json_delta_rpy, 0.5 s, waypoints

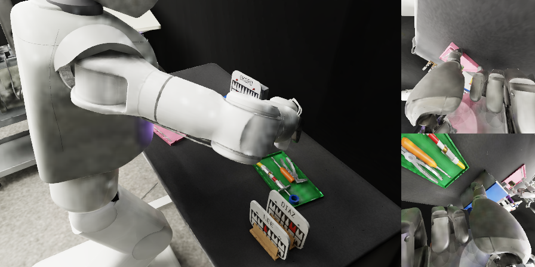R 506 -216 128, 1 18 -98, -100 2 0, 77, tips -62 -49 201, -60 -140 200, -30 -74 98, -9 -79 96, 11 -86 85. L 276 284 12, 4 -42 -91, 99 15 -2, 62, tips -59 58 199, -57 133 200, -25 80 101, -5 81 94, 14 86 83. Camera -126 -782 819, 40 66 -63, 86 -52 0

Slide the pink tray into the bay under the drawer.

{"right": {"position": {"x": -0.2, "y": 0.3, "z": 0.0}, "rotation": {"roll": 0.0, "pitch": 0.0, "yaw": -0.1}, "grip": 0.85, "thumb": {"thumb_x": 0.0, "thumb_y": -0.2, "thumb_z": 0.0}, "index": {"index_x": 0.2, "index_y": 0.4, "index_z": 0.0}, "ring": {"ring_x": -0.1, "ring_y": -0.1, "ring_z": -0.1}}, "left": {"position": {"x": 1.5, "y": -7.4, "z": 0.2}, "rotation": {"roll": -0.1, "pitch": 0.0, "yaw": 0.0}, "grip": 0.69, "thumb": {"thumb_x": 0.2, "thumb_y": 0.7, "thumb_z": 0.0}, "index": {"index_x": 0.0, "index_y": -0.1, "index_z": 0.0}}}
